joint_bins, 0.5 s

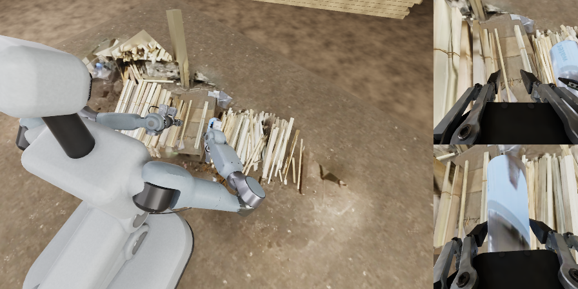R joints -30 48 -34 90 82 -30 26, 531 -120 177, 49 29 -82, 27 -95 -17, 81. L joints 27 -55 42 -106 -92 10 -73, 503 87 254, 64 3 -76, 10 -99 4, 43. Camera -112 -439 1290, 46 21 -86, 41 -91 0

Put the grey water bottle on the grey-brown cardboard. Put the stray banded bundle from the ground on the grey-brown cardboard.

151 163 111 109 149 125 156 104 139 173 120 81 132 134 134 108
